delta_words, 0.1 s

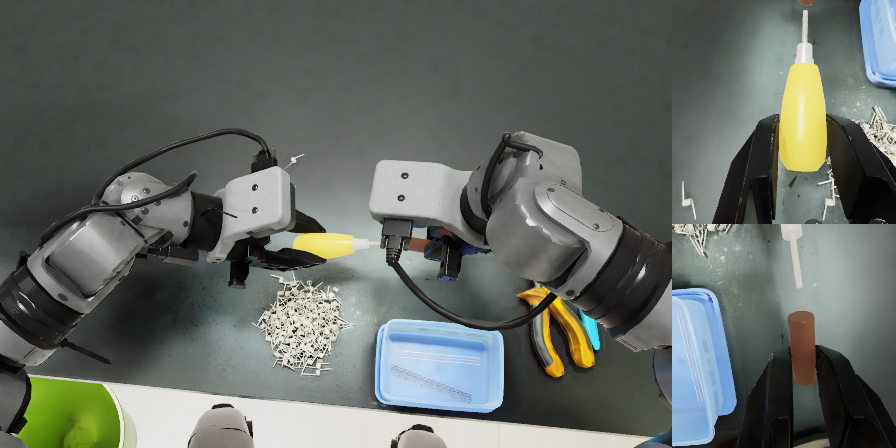R 90 568 192, -28 96 2, 17 2 99, 13. L -20 582 197, 84 55 1, 2 -1 -100, 25. Camera 633, 0 94 35, 100 0 0

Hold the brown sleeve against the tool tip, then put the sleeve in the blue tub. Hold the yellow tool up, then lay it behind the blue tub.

R left 1 up 4 away 3 tipaway 1 close 13 L up 1 tipaway 0 close 25
